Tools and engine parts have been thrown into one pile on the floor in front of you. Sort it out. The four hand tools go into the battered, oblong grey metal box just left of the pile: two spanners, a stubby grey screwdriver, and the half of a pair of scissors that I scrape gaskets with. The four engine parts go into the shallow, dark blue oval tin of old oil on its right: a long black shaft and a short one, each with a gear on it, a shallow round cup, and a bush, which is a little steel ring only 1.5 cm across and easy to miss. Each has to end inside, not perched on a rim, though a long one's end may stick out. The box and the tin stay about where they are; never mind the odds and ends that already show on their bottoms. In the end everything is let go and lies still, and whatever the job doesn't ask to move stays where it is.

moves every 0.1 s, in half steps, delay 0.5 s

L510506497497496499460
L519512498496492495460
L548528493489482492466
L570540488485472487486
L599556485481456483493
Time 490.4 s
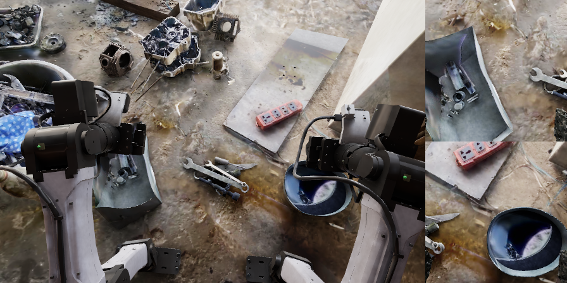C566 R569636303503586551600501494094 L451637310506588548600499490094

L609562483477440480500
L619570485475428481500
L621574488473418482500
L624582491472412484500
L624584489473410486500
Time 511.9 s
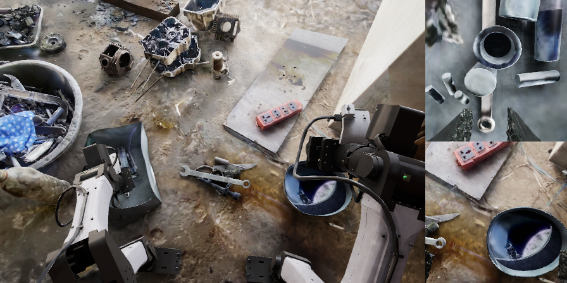C566 R569636303503586551600500494094 L431705294492598517591500542028

L501458493493500499500
L500426496
L501388497
L505372491495498498500
L524386482488492494500
L539408475484486490500
L564438476480476487500
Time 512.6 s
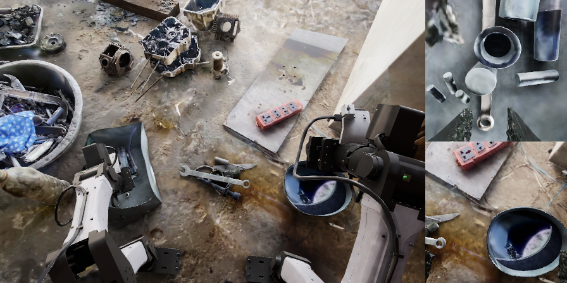C566 R569636303503586551600500494094 L431702295492598517591500542028

L579454480480468485500
L601474489480452485515
L615488495480436485515
L632504503478422486508
L636512510476408487500
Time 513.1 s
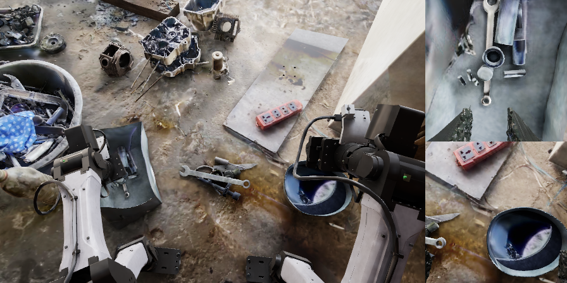C566 R569636303503586551600500494094 L433680299491597521589498545028

L631512514478402491500
L626510517479400494500
L611512513481408498500
L597514508480416501500
L572528503481430502500
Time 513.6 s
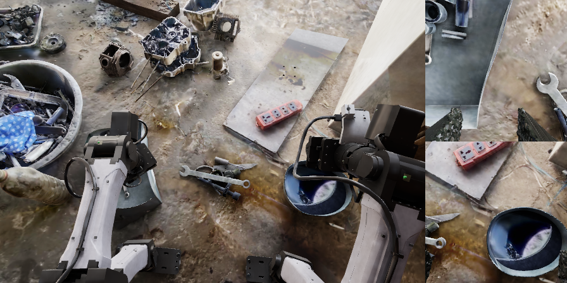C566 R569636303503586551600500494094 L460677302500599512575492566042

L555540498483442502500
L532556493487460504500
L523564498491472504500
L512568497491482504500
L506566495491490504500
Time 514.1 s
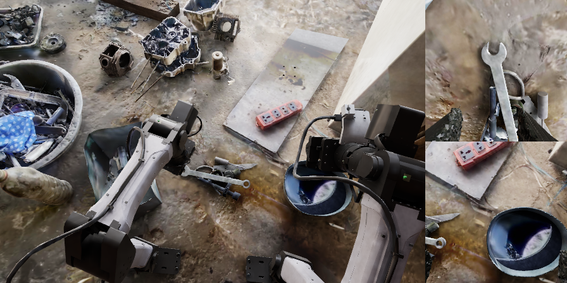C566 R569636303503586551600500494094 L485680309501600505538495593042

L505550496494494505500
L503540496495496504500
L502528495494496505500
L501524493492498506500
L499520489492498506500
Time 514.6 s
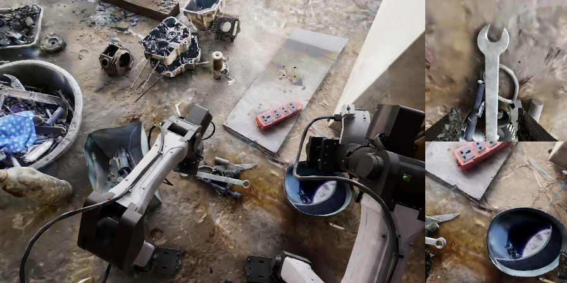C566 R569636303503586551600500494094 L489690309501600501522498598042

L498520487490498507500
L497518486490498507500
L497518486490498507500
L497518486490498507500
L497518486490498507500
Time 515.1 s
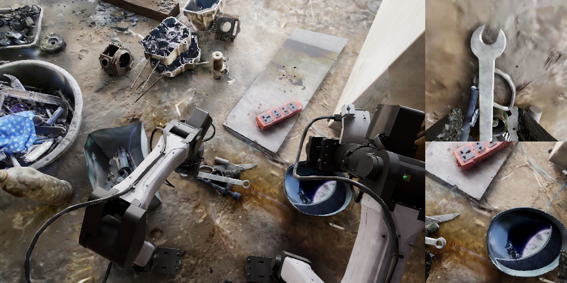C566 R569636303503586551600500494094 L489692310502600503520496598042

L497518486490498507500
L497518486490498507500
L497516486490500507500
L496510487492500506500
L495504489495500504500
L493502490
L493502490
L493502490
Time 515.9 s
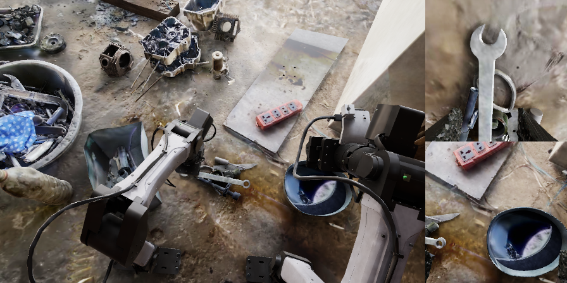C566 R569636303503586551600500494094 L490694310501600501520498598042

L494500492
L494500492
L494500492
L494500492
L494500492
L494500492
L494500492
L494500492
L495500494
L495498494
L495498494
L496508495
L496518495
L497540499
L501558506
L505562515
L508556521506500499500
L510542526510500497500
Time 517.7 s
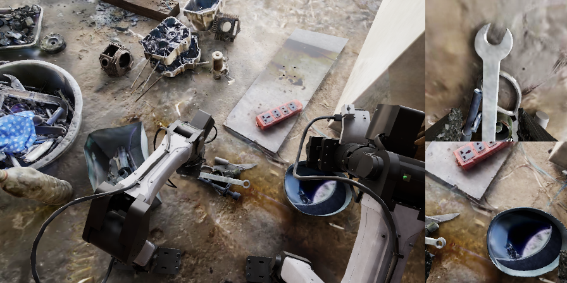C566 R569636303503586551600500494094 L490695308500600499520501598042

L509536527510500497500
L507528523510500497500
L506524522508500498500
L505518520508500498500
L504514518506500499500
